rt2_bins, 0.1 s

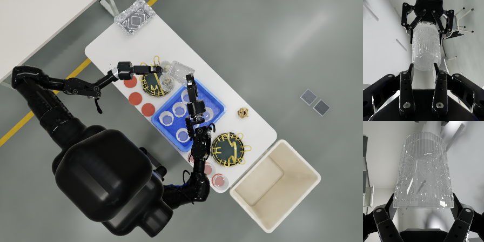R 457 53 458, 48 80 35, -36 -19 91, 80. L 381 152 462, 72 -69 6, 23 16 -96, 39. Camera 211 -150 1388, 9 9 -99, 72 -70 0

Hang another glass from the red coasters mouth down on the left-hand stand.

0 128 128 128 128 128 128 80 128 128 128 128 128 128 138
